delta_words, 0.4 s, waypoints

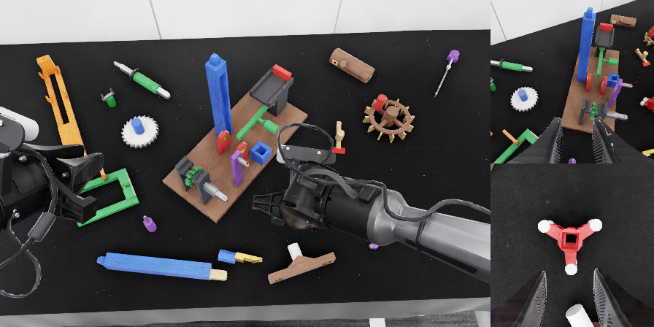R 72 643 246, 2 97 26, 99 3 -16, 34. L -194 408 223, 37 62 70, 90 -3 -44, 22. Camera 704, -2 88 47, 100 2 0

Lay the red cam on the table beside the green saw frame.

R right 1 down 5 near 3 ccw 1 tipright 2 close 1 L right 0 close 1
